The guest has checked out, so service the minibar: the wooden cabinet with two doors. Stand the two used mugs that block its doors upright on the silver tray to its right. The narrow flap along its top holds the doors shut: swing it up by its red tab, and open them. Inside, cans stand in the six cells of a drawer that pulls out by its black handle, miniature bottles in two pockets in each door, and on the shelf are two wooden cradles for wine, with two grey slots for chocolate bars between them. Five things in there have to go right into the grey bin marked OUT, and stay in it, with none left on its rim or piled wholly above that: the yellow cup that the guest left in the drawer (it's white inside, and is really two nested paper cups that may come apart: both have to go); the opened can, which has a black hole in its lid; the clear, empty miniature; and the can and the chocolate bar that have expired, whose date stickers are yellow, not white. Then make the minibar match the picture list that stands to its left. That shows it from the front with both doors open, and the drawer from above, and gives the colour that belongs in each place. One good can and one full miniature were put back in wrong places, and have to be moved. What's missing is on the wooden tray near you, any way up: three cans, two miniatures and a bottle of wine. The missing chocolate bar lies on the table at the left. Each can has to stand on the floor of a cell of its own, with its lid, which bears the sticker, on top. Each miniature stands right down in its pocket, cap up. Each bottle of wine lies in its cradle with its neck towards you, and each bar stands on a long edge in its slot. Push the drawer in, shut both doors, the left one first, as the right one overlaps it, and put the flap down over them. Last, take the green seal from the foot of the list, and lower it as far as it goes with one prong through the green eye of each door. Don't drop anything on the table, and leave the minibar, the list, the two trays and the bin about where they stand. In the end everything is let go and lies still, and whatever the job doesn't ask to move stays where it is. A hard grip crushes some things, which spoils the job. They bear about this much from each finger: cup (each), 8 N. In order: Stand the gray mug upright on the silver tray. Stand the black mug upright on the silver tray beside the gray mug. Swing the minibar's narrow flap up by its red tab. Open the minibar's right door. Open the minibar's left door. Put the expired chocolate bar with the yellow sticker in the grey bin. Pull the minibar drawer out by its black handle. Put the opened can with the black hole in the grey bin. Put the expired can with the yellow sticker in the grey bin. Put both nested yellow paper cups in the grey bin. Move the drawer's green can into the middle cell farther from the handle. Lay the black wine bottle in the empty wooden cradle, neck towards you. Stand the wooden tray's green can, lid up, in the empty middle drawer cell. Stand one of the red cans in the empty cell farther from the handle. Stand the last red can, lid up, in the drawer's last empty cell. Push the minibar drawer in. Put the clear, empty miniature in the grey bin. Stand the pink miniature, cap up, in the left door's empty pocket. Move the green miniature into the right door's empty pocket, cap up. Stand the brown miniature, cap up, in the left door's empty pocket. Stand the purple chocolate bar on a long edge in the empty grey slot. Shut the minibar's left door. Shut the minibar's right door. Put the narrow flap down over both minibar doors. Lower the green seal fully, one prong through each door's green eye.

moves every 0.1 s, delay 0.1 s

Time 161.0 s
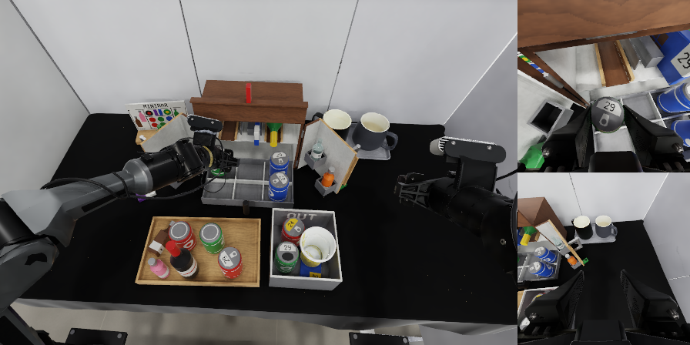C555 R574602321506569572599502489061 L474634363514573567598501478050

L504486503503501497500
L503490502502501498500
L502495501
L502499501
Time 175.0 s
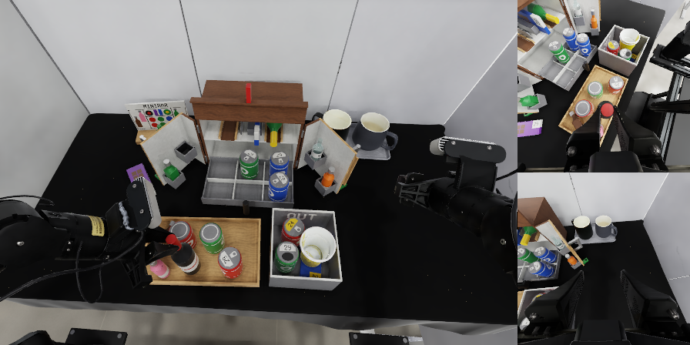C555 R574602321506569572599502489061 L462613296553581524544498410018

L497496499
L497496499
L497495499
L498496499
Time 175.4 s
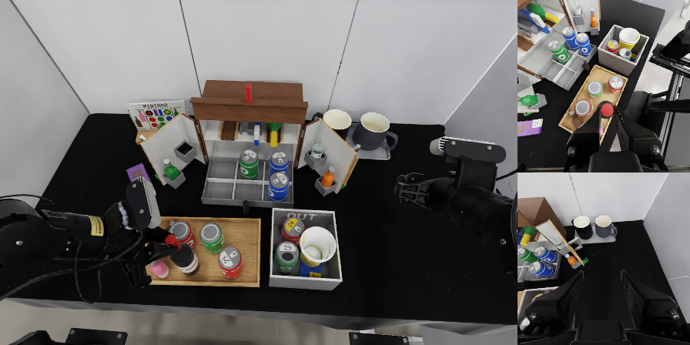C555 R574602321506569572599502489061 L462612295552582524544498410018

L498496500
L499498500
hold
hold
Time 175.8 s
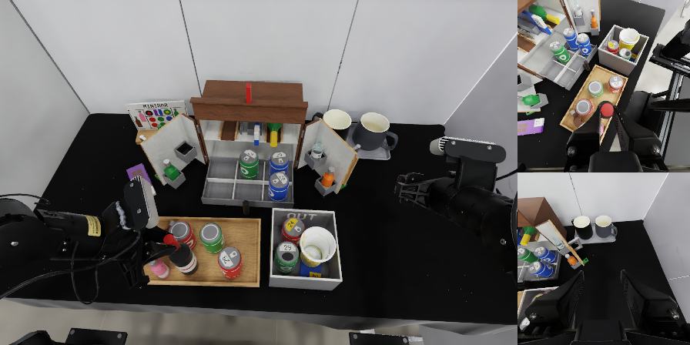C555 R574602321506569572599502489061 L462612295552582524544499410018

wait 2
L500488493502503500490
L501476487504507500490
L501463486510511500490
L501457488514513500490
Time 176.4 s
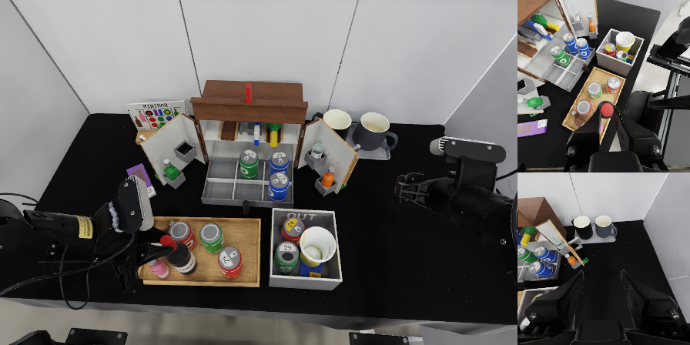C555 R574602321506569572599502489061 L462607293554581525540502408018

L500463499518512503490
L500471508520511505490
L498484517521510509490
L496491522521509511490
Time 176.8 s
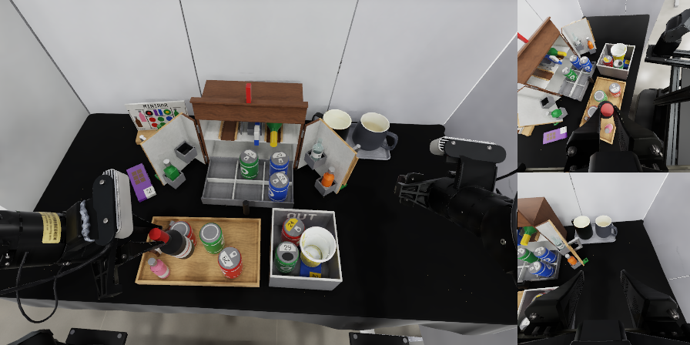C555 R574602321506569572599502489061 L462595293555577532528520406018

L496497525520509513490
L497501526519509515490
L498506526517509517490
L498508525516509518490
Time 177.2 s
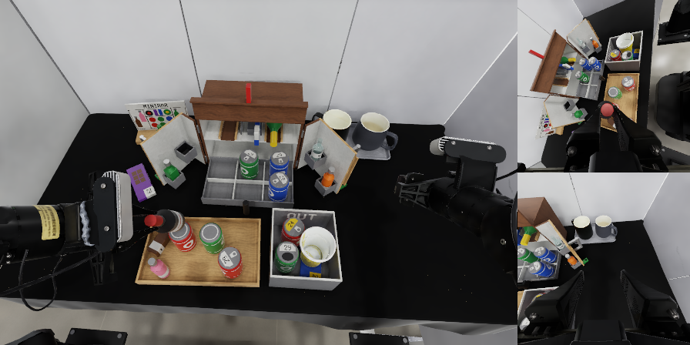C555 R574602321506569572599502489061 L459594298548576543514542410018

L499511525515510519490
L500513523514511520490
L501515521513512520490
L501517520512512520490
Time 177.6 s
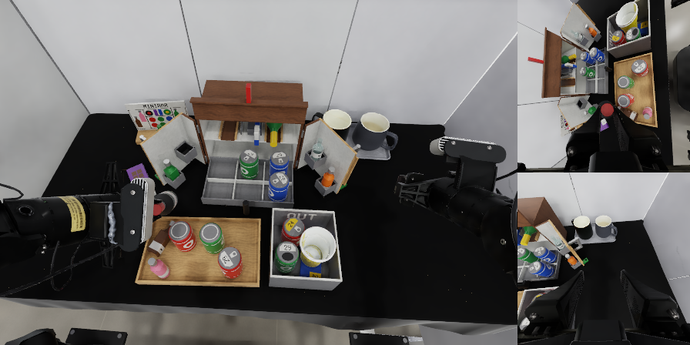C555 R574602321506569572599502489061 L458597305537578551495556417018

L502518519511512521490
L504518518511513521490
L506517517510514521490
L508516517510515521490
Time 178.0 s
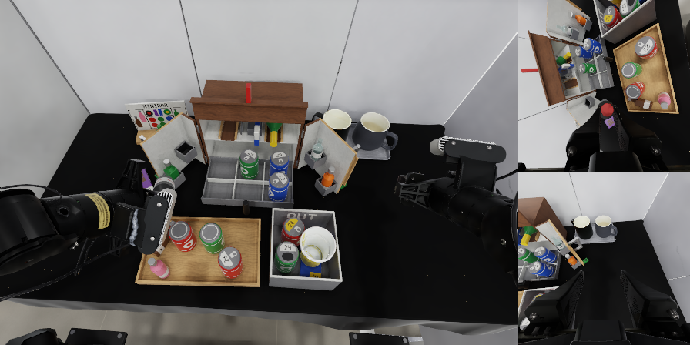C555 R574602321506569572599502489061 L458602311526578556473562426018

L509516516510515521490
L510516515510516520490
L512515515510516520490
L513514514509517520490
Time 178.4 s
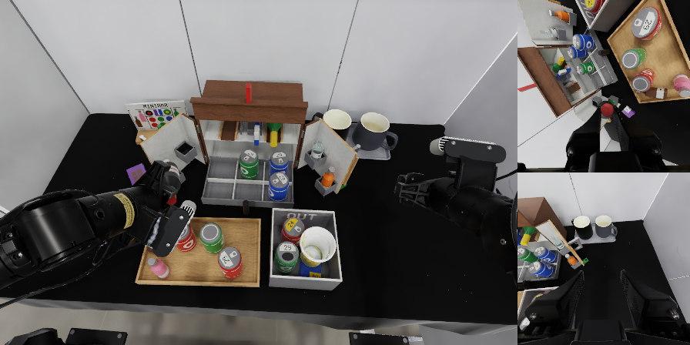C555 R574602321506569572599502489061 L460606315519577561450561439018

L514514514509517521490
L514514514509516521490
L514514513509516521490
L514513513509516521490
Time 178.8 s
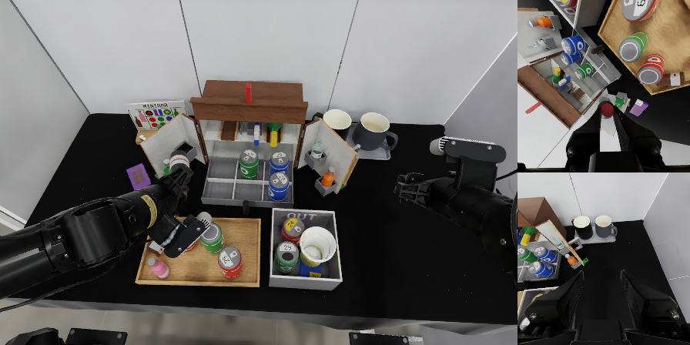C555 R574602321506569572599502489061 L463609320513574566430554454018

L515512513509516521490
L515512512509516522490
L516512512509516522490
L517511512509516521490
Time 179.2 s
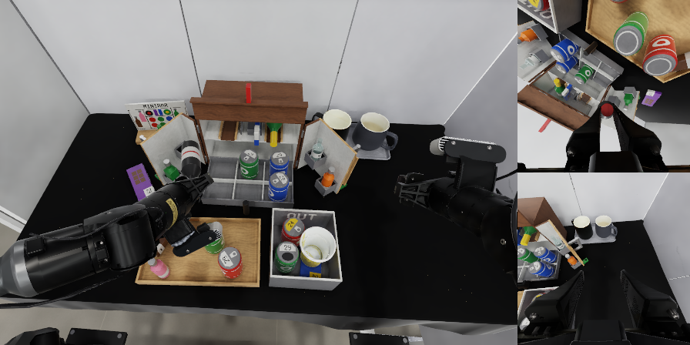C555 R574602321506569572599502489061 L467612323509570571414541470018

L518511512509516521490
L518510511509516520490
L514507508507512515490
L513506507506511513490
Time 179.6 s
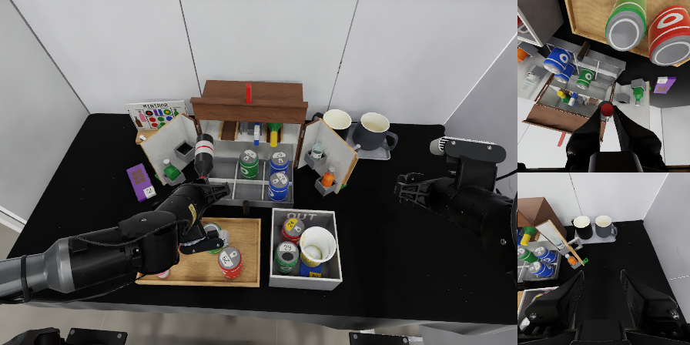C555 R574602321506569572599502489061 L472616327506565576404524487018

L511506506506510513490
L511506506505509513490
L510506505505508511490
L509506505504507511490
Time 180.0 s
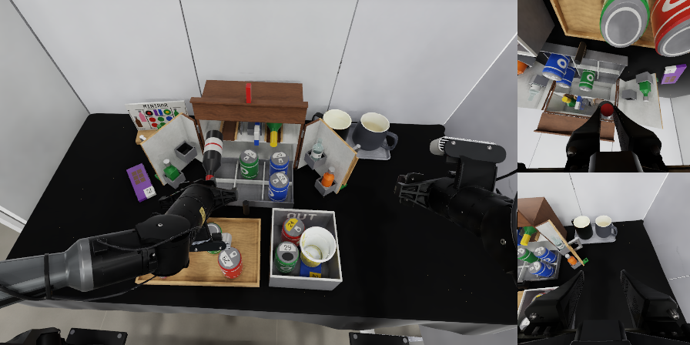C555 R574602321506569572599502489061 L474617329505562579401514496018

L509506506505507511490
L508506507505507511490
L507505506504506509490
L505503503503504507490
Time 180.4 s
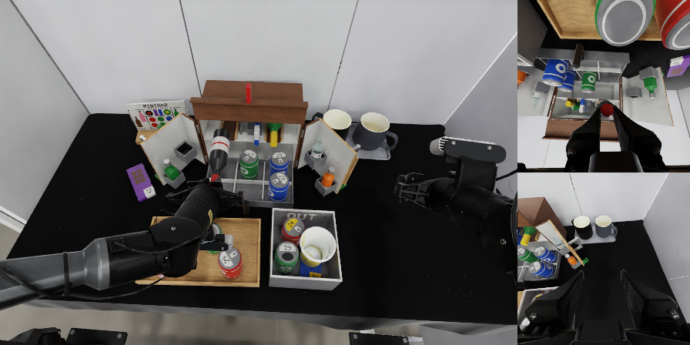C555 R574602321506569572599502489061 L476619330505559581400505502018

L503502502502503505490
L503501501501502503490
L502501501501502503490
L502501501501502503490
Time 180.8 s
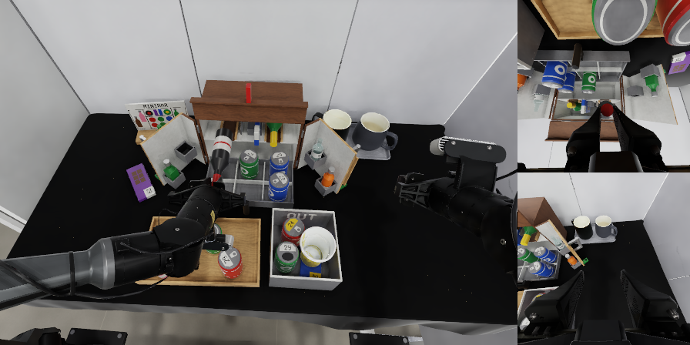C555 R574602321506569572599502489061 L477619331505558581400503504018

L502501500501502503490
hold
hold
hold
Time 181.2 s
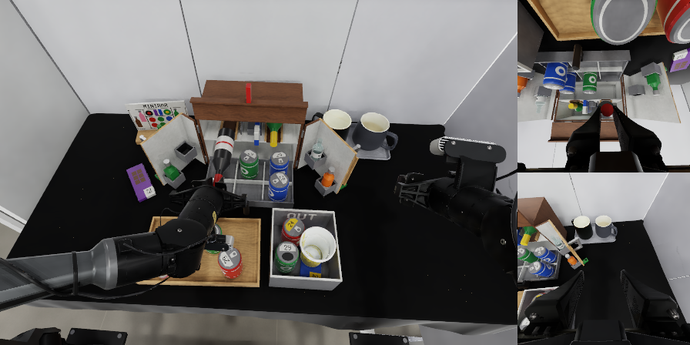C555 R574602321506569572599502489061 L478620331505558582400501506018

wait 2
L499501510
L499501520501499500490
L500501529
L500499533
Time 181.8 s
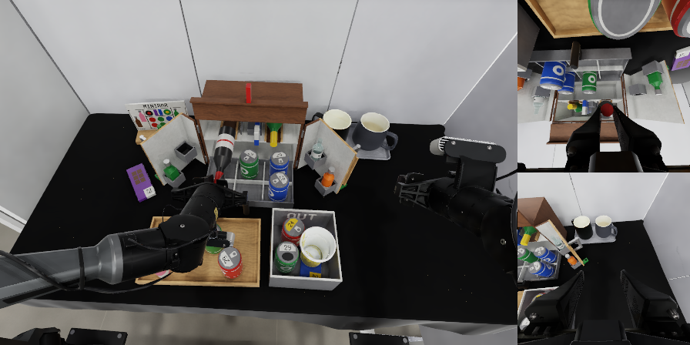C555 R574602321506569572599502489061 L478620333505557582400500506018

L502499534
L502499534
L502499534
L501499534
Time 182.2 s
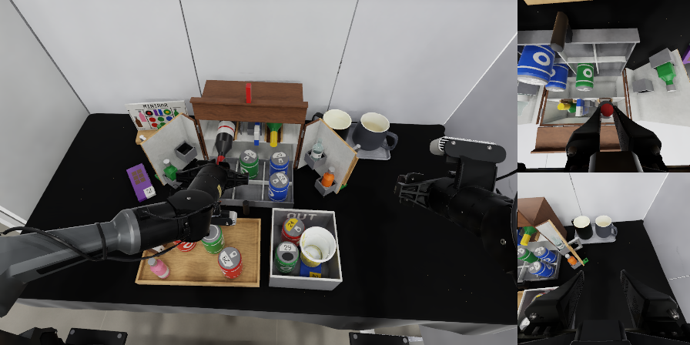C555 R574602321506569572599502489061 L478620345504557582400499505018

L502499533
L502500532
L501500522
L501500519
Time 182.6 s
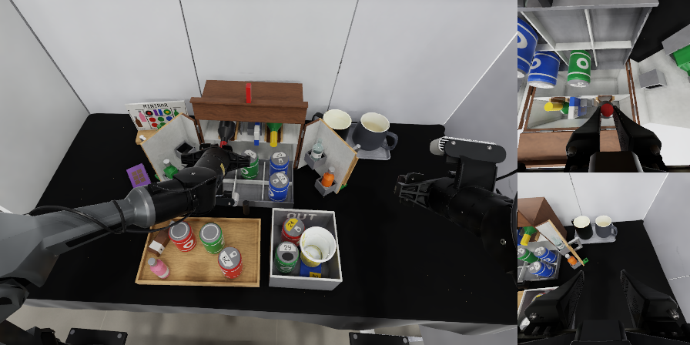C555 R574602321506569572599502489061 L479620356503556583400498505018

L501499517499499497490
L502499517499499497490
L502499515
L501501512
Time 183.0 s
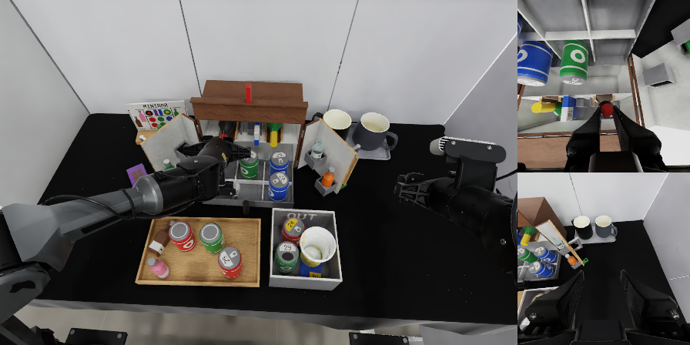C555 R574602321506569572599502489061 L479621362502557582400498504018

L501502510
L501502509
L501502509
L501501510
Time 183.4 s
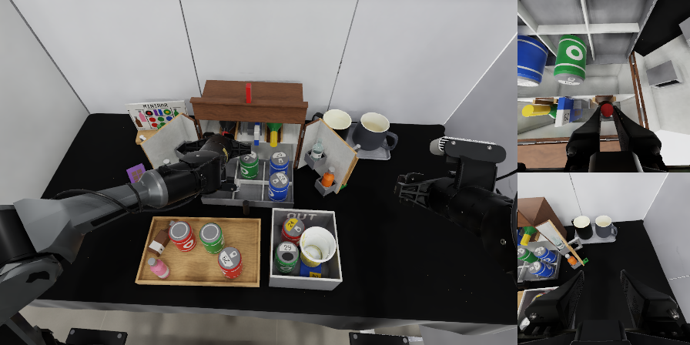C555 R574602321506569572599502489061 L479622365502557582400498504018

L501501508
L501500505
L500499503
L500499502
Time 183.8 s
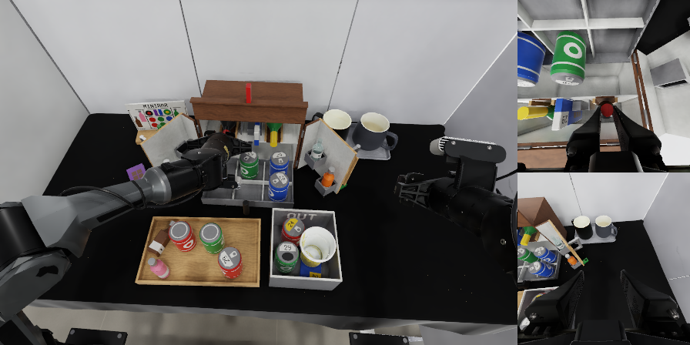C555 R574602321506569572599502489061 L479622367502557582400498504018

hold
hold
hold
hold
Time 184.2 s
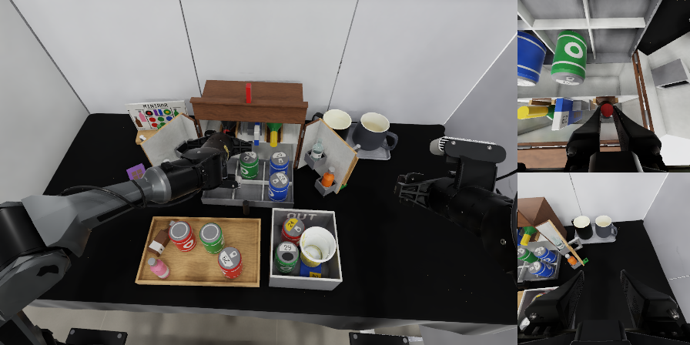C555 R574602321506569572599502489061 L479623367503557582400499504018

hold
hold
hold
L500499500500500500514
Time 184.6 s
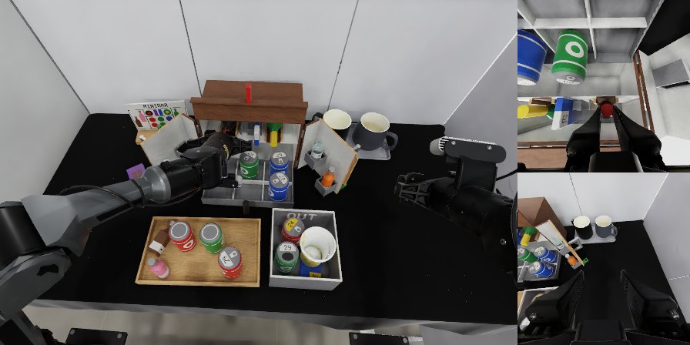C555 R574602321506569572599502489061 L479623367504557582400500504018

hold
L499499500500500500496
L499501499500500500488
L499501499500500500494
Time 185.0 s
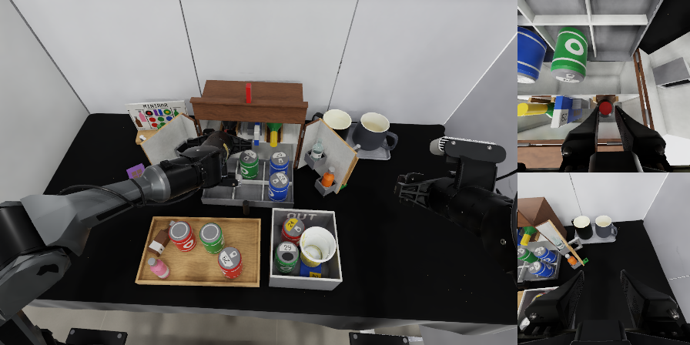C555 R574602321506569572599502489061 L479622368504557582400501504021

L499501499
L499501499
L499501499
L499502499500500501521
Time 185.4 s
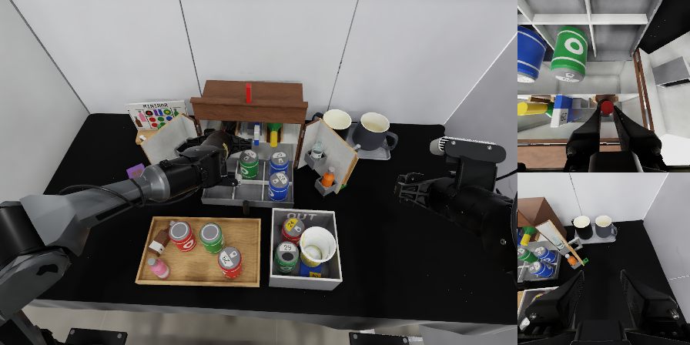C555 R574602321506569572599502489061 L479622368504557582400501504018

L500502499500500501521
L500502499500500501511
hold
hold
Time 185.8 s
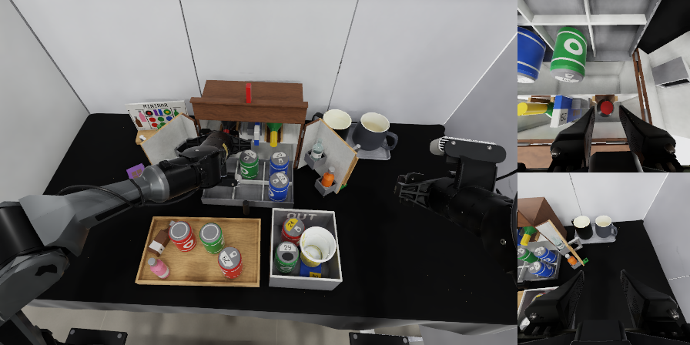C555 R574602321506569572599502489061 L479622367504557582400500504039

hold
L500488492
L500476484
L493469478499497495500
L485470477497492489500
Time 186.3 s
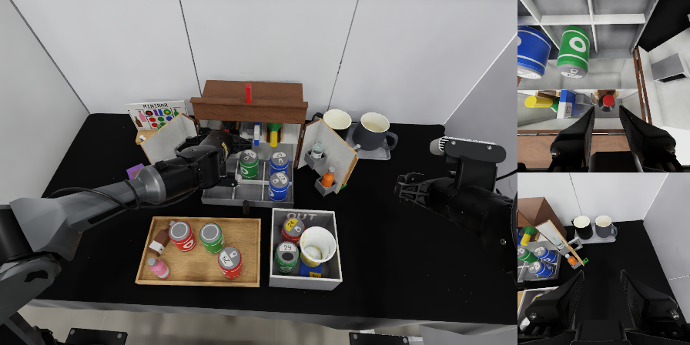C555 R574602321506569572599502489061 L480617365505556583400501505039

R487501506500496501500 L476478482495487485500
R474501511499492501500 L472485486494485482500
R462501515498489502500 L472491490495485483500
R458501516498489502500 L474494494496486485500
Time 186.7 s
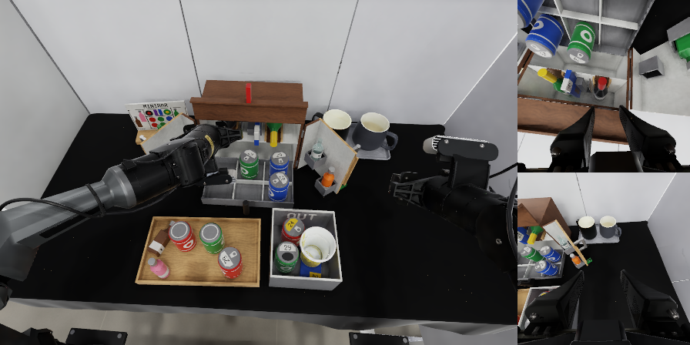C555 R570601322502569572600503494061 L474609359505558581402517494039

R456503515498489501500 L476495495497487486500
R470503510498493501500 L483497497497491491500
R470502509499493500505 L484497496497491491500
R466502509499492501505 L483496496497491490500
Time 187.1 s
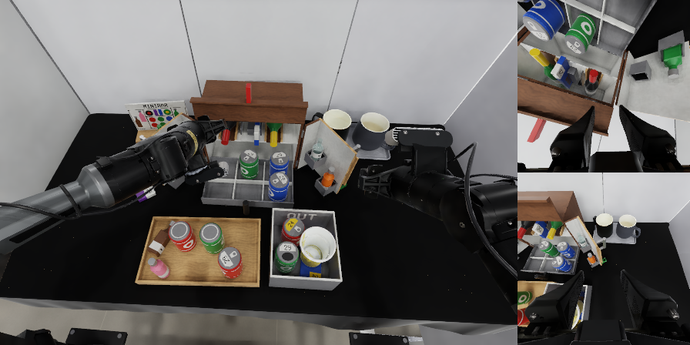C555 R557603327493572569600505505062 L468606358504560580406530482039

R458503509498489501500 L480495495498489487500
R469503507499492500500 L484497496498491491500
R468503505499493500500 L484497496498491491500
R464504504498492500500 L483497496498490490500
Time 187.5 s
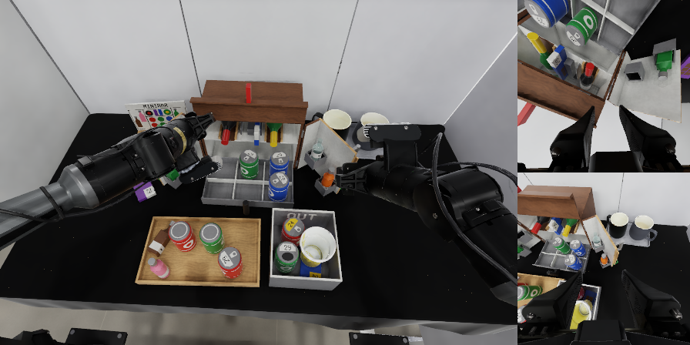C555 R546604329486573567599506515065 L463604357503560580412539474039

R457506505498491500500 L481496494498489487500
R469505503498493500500 L485497496498491490500
R468506501498493500500 L485498496498491490500
R464507500498492500500 L484498495498490489500
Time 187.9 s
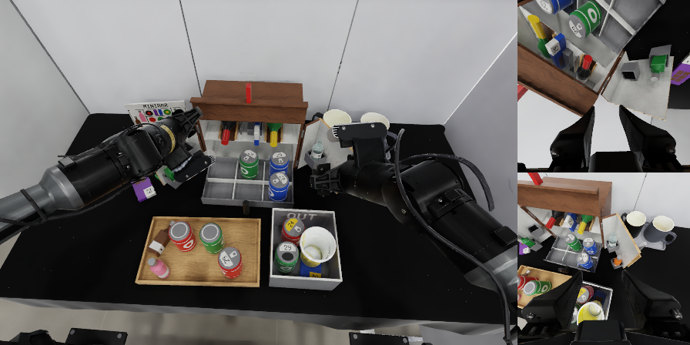C555 R535606330480575563597506523065 L459602356502561579419547466039

R456508499498491500500 L482497494498489487500
R469506500499494500500 L486498495498491490500
R469507498499494499505 L487498495498491490500
R465508496499493499505 L485498494498491489500
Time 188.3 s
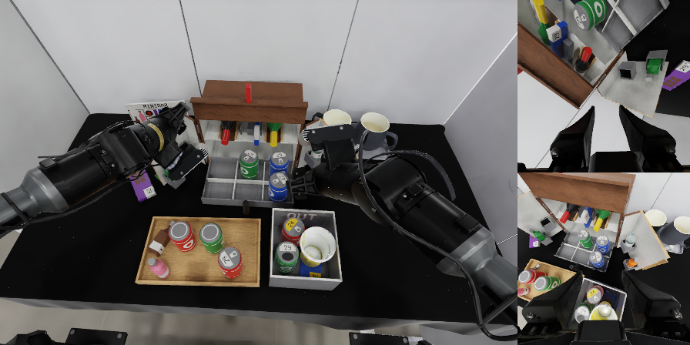C555 R524608329475577559595507530066 L455601355501561579428555458039

R457510494498492499500 L483497493498489487500
R469508496499494499500 L487498495498492491500
R469509495499494499500 L488499495498491490500
R466511493498493499500 L486499494498490489500
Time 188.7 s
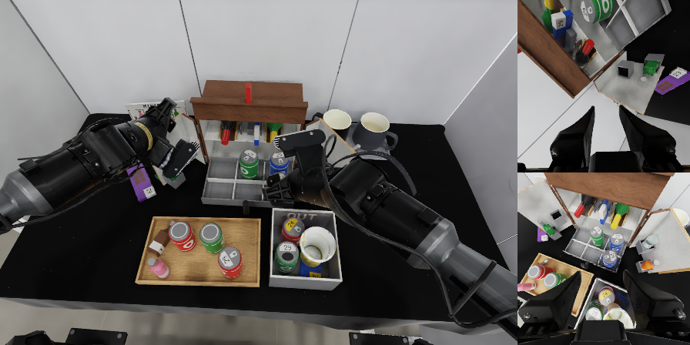C555 R513612328472579555593507537070 L451599353501562579438562452039

R459513490498492498500 L483499492498489487500
R470509493499494499500 L487499494498492490500
R470510491499495499500 L488500494498492490500
R468512489499494499500 L488500494498491489500
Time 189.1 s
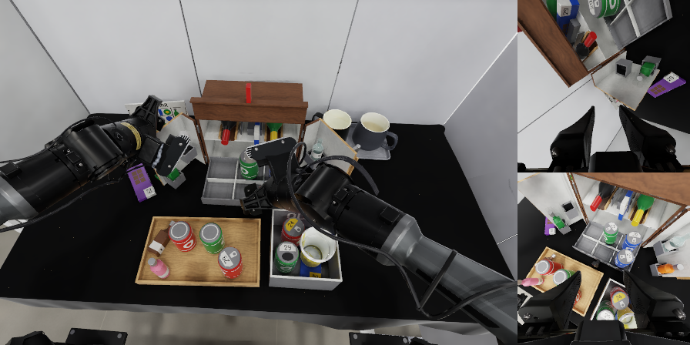C555 R503615325470581551590506543070 L447598352500563578449567446039

R461515485498492498500 L486499492498489487500
R471511489499494498500 L490499494498491490500
R472512488499495498500 L489500494498491489500
R470514485499494498500 L488501493498490488500
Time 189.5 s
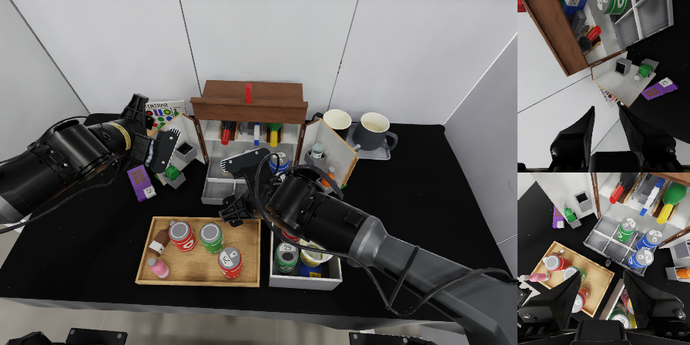C555 R493620321468582547587506549070 L443597350500563577462571442039

R465518482498493497500 L486500492498489487500
R474514486499495498500 L491500494499492490500
R476515485499495497500 L490500494498491489500
R474518482499494496500 L488501492498489487500
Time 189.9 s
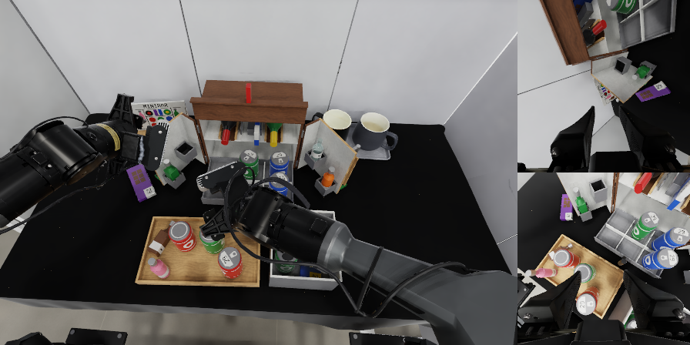C555 R484625316468584543584505554070 L440597349500564577475574438039

R474519482499494496500 L488501492498489487500
R477520481499494496500 L486501490498487484500
R481519482499495495500 L484501489498486482500
R487513488500497497500 L484502487498484480500
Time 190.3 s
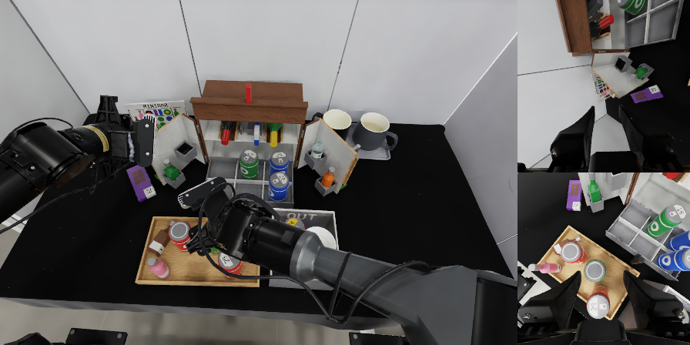C555 R477631311469587540581502559070 L436596346499565576492576435039

R493507494 L485502487498483479500
R498503498 L486502488498483479500
R499501499 L485503488498483479500
R499501499 L486504487498483479500
